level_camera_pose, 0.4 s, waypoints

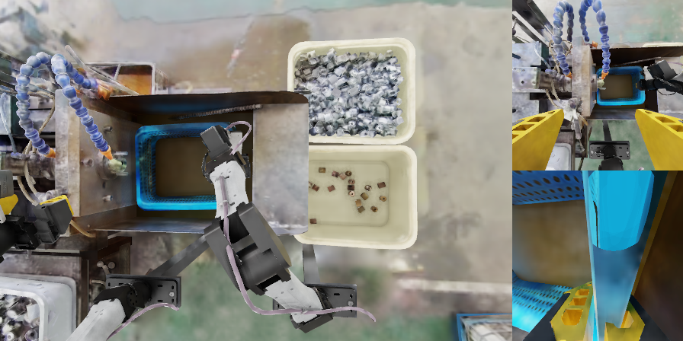R -194 940 8, -18 98 -1, 98 18 1, 4. L -464 522 -56, -1 87 50, 100 2 -1, 94. Camera 1022, -13 99 0, 99 13 0
R451735252482598499598518501004 L384630236499587550600502499094

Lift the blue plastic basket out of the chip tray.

R446736253482598499598518499000
